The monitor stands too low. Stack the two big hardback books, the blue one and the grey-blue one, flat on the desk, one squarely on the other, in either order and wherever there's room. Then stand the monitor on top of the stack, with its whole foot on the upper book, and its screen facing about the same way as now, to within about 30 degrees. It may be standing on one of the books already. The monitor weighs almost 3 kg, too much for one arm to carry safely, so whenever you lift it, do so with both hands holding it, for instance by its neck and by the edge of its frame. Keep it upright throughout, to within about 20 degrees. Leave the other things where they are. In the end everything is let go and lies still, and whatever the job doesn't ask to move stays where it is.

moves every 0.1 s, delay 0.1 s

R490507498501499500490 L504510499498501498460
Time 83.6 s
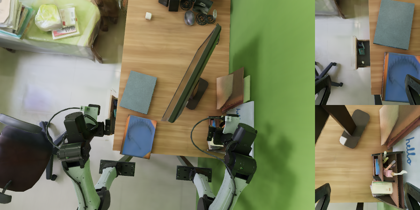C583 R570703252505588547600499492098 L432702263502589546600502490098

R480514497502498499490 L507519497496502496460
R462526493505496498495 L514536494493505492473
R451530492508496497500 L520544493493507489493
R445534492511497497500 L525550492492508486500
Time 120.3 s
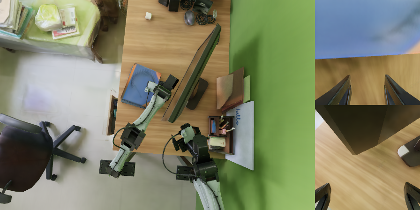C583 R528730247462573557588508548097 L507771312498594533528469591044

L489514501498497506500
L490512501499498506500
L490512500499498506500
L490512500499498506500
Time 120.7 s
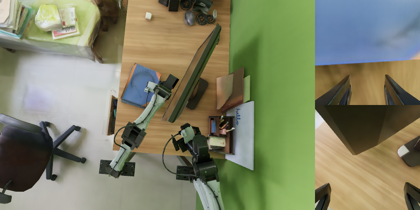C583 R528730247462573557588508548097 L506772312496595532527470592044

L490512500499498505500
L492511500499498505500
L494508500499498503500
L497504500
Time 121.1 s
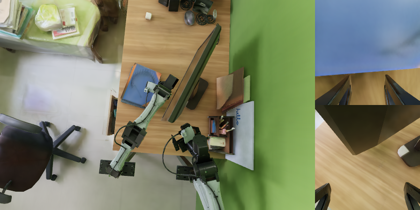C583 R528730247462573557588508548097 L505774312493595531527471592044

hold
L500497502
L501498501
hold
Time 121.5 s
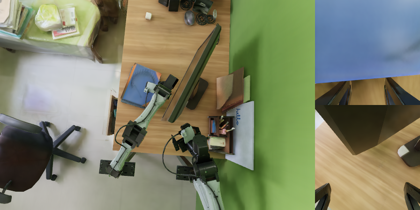C583 R528730247462573557588508548097 L504775312491595531526473592044

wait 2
L496500501501500502500
L490500503502499504500
L484501504502498507500
L480502505502498508500
L478502504501497509500
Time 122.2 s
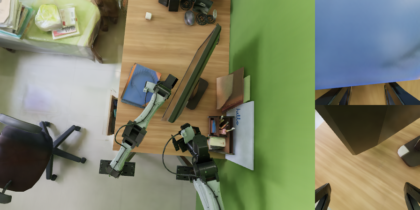C583 R528730247462573557588508548097 L502775313488594532526472592044

L476503503501497510500
L471502504501496512500
L468503505501495513500
L466503504501495513500
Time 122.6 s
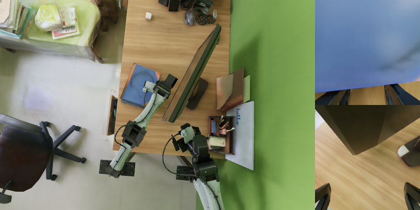C583 R528730247462573557588508548097 L500774314484593534526471592044

L465503504500495512500
L468503502499496511500
L472504501499496510500
L492505496498500503500
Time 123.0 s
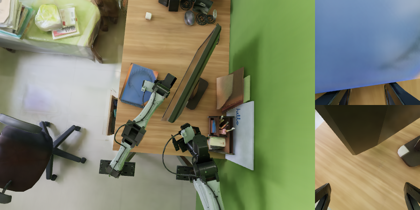C583 R528730247462573557588508548097 L497774315480591535526470592044

L508505493497502497500
L511497492498503494500
L514489491500504491500
L510472492502506486500
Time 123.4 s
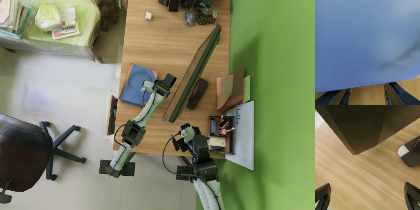C583 R528730247462573557588508548097 L497775315481592534526471592044

L506449497506508480500
L485439508508509476500
L462441517507510474500
L440460520503512475500
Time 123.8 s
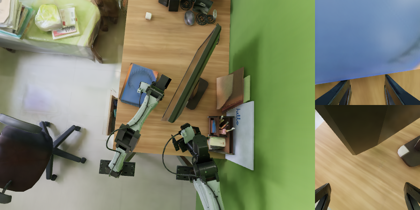C583 R528730247462573557588508548097 L494767311496594533525469592044

L425477520500513478500
L427489517498516478500
L437493512499519477500
L447498510498520476500
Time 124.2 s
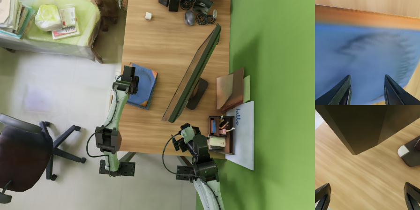C583 R528730247462573557588508548097 L463761320515594531518467592044

L454505510496520477500
L474520506492518481500
L491531497488516484500
L509534490486513488500
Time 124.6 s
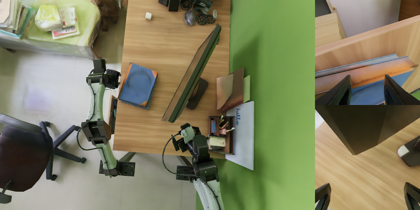C583 R528730247462573557588508548097 L441764327533591525521466592044

L521532488486511490500
L521522488489508493500
L520515490491506494500
L518505492495505495500
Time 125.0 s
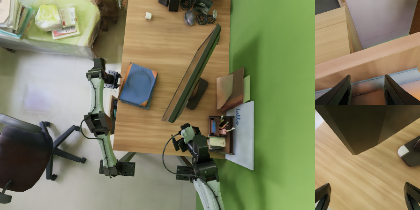C583 R528730247462573557588508548097 L441775326539591512525476594044

L516500495497504495500
L514498495498503495500
L513499497499503496500
L513500497500503496500
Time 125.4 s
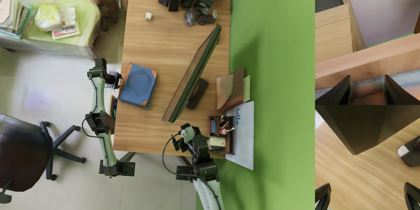C583 R528730247462573557588508548097 L442776324540591508526480594044

L513500498500503496500
L512501498500503496500
L509500499500502497500
L504500499
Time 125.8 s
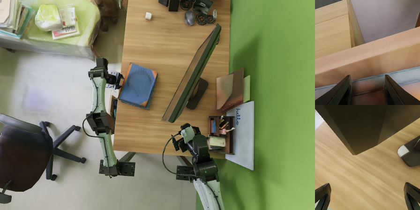C583 R528730247462573557588508548097 L445776324542590507528480594044

hold
L499502499
hold
hold
L499502499
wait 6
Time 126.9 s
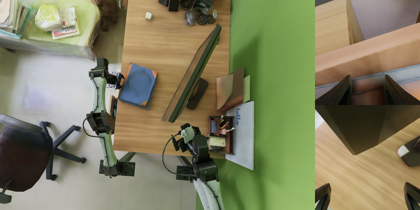C583 R528730247462573557588508548097 L446776324544590507528479594044

hold
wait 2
L499501498501500497488
L497502497503501493488
L504499497503502490493
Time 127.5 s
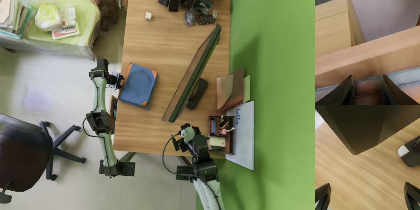C583 R528730247462573557588508548097 L446777323546589506528480594036

L510496498502504490500
L516495496500504493500
L522495494499504495500
L528495492499504494500
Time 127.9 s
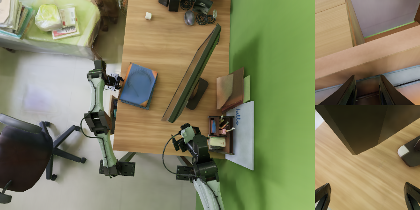C583 R528730247462573557588508548097 L446777322553585506526477594032

L535495489498504494500
L545495486497505495500
L500500500500500500500
L500500500
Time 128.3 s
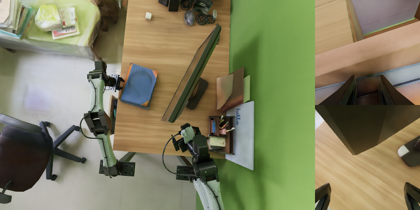C583 R528730247462573557588508548097 L447777321556583506526477594032

L497499502
L499499502
L499499502
L499497505501501504494
L498495507502501508494
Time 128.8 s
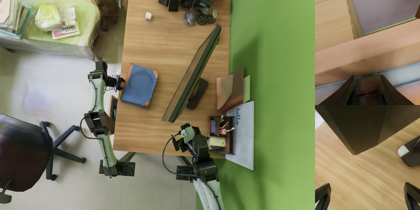C583 R528730248462573557588508548097 L448777320556583505525478594031

L497494510503501510500
L497493510503501512500
L498493509503500510500
L498495506502500507500
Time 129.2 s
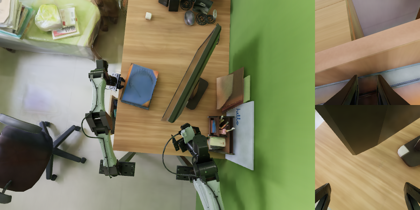C583 R528730248462573557588508548097 L448777322551586505528478594027

L497496504501499505500
L497496504502499504500
L498495505502500504500
L498495505502500504500
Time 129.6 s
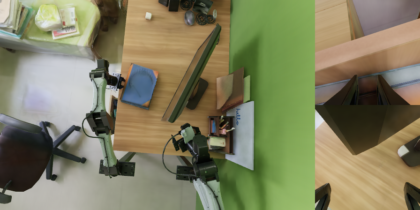C583 R528730248462573557588508548097 L448777322550587505528479594027

L499495505503500503500
L500496503
L500497502
L500497502
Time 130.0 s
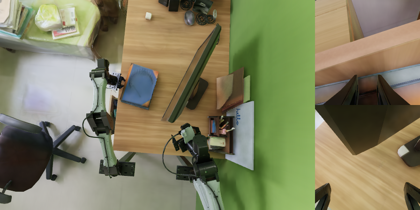C583 R528730248462573557588508548097 L447777323547588505528479594027

L500496502
L500496502
L500496501
L501496500
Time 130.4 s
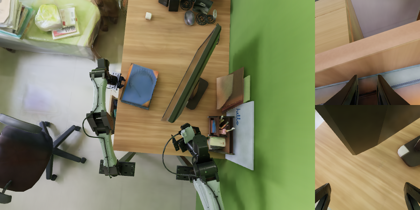C583 R528730248462573557588508548097 L447777323547588506528479593027

L500496500
L501494501
L500493502
L500493502
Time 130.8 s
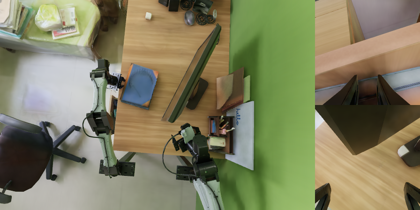C583 R528730248462573557588508548097 L447778323547588505528479594027

L500494502
L500494502
L500496501
L500498501
L500498501
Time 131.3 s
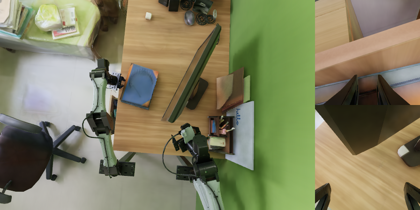C583 R528730248462573557588508548097 L447776323547588506528478593027

hold
hold
hold
L501502498
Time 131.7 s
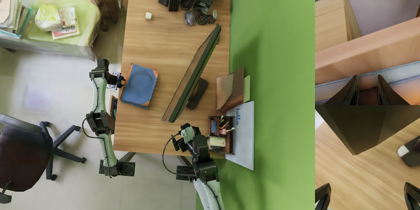C583 R528730248462573557588508548097 L447776323546588507528477593027

L501502498
L504501497498500499500
L507501496
L511501495497501498500
L514501494497501497500
L517500492496502496500
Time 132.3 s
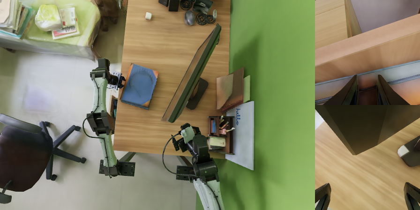C583 R528730248462573557588508548097 L448776323547588506529478593027

L522500490495502494500
L529499487494503493500
L536498484492504492500
L543498482491504492500
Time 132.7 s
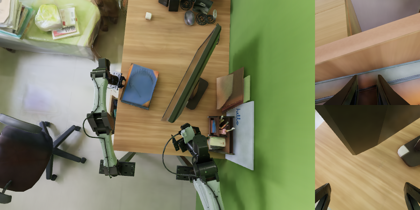C583 R528730248462573557588508548097 L449775323547588506529479593027

L548498480490504492500
L554499478489504492500
L558499476488504492500
L561499474487503493500
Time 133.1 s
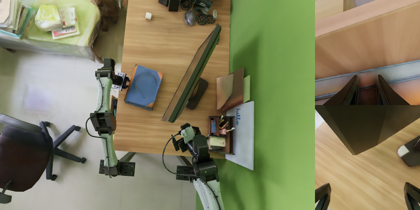C583 R528730248462573557588508548097 L457775321547588502530482594027

L562499473487503493500
L563499472487503494500
L562499471487502494500
L559499472488502494500
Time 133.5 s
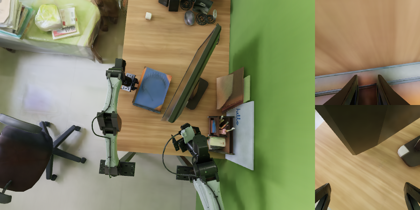C583 R528730248462573557588508548097 L470775317547588495532488594027

L556499473488501495500
L549499475489501495500
L544499476490501495500
L536500480492501495500
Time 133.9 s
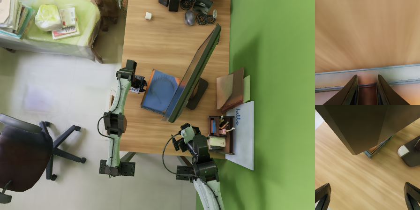C583 R528730248462573557588508548097 L482775313547588490533493594027

L530500482493501495500
L515502488495500497500
L503504494496499499500
L502504494497499499500
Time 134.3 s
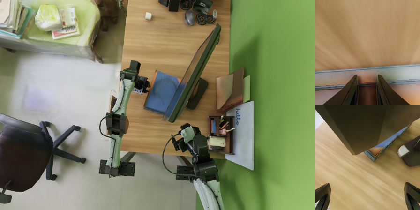C583 R528730248462573557588508548097 L486774312547588489533494594027

L496504497497499498500
L490503499498499498500
L486503500498499497500
L485503501498499497500
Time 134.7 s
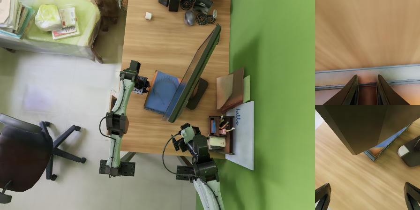C583 R528730248462573557588508548097 L485774312547587489533494594026

L484503501498499498500
L486502501499499497500
L489501501499500495500
L490501500499500494500
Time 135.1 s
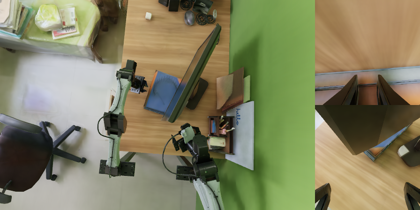C583 R528730248462573557588508548097 L482774312549587489532494595026

L489500500499500494500
L489501500499500494500
L492502499499500495500
L495503497498501497500
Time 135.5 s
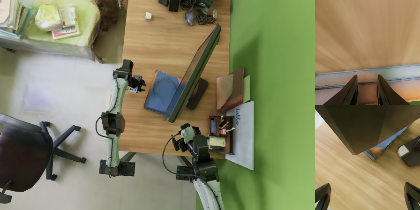C583 R528730248462573557588508548097 L479773314553584490531491595026

L497504497498501498500
L498504496
L498504498
L498504498
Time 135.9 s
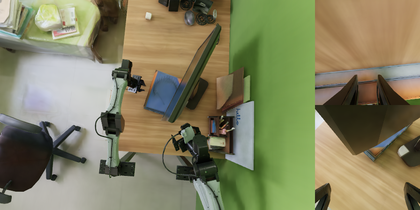C583 R528730248462573557588508548097 L479772313554584490532491594026

L498504498
L497505499
L497505499
L498505499
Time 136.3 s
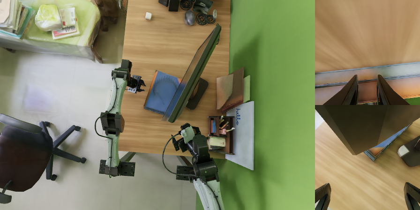C583 R528730248462573557588508548097 L479772313555583490532491594026

L500505499
L501505499
L501505499
L501505499
L501505499
L501504499
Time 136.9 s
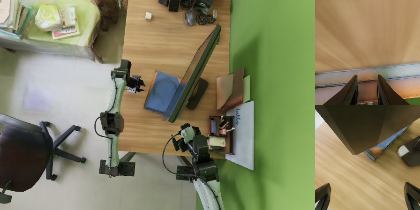C583 R528730248462573557588508548097 L478772313555583489532491594026

L501503499
hold
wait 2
L498493496504502502500
L496486491508504504500
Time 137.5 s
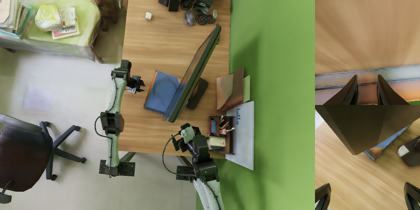C583 R528730248462573557588508548097 L478774313555583489532492594026

L492469483516509507500
L491444485527513510500
L493428486536517512500
L495428485540519514500
